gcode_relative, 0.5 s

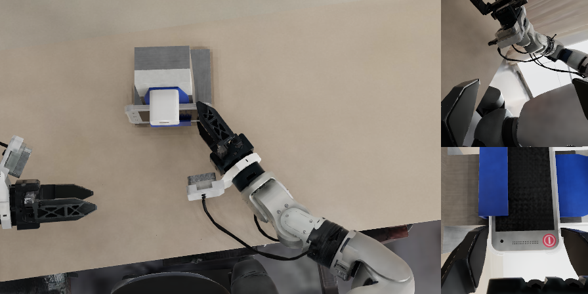R 344 -22 89, 84 55 -3, 3 0 100, 65. L 212 140 149, 4 -97 -25, -38 -25 89, 80. Camera 81 -36 935, 24 -1 -97, -6 -100 0

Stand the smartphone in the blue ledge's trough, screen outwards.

T1 G91 G1 X-0.2 Y0.5 Z0.3 A0.1 B-0.3 C0.1 S24.4
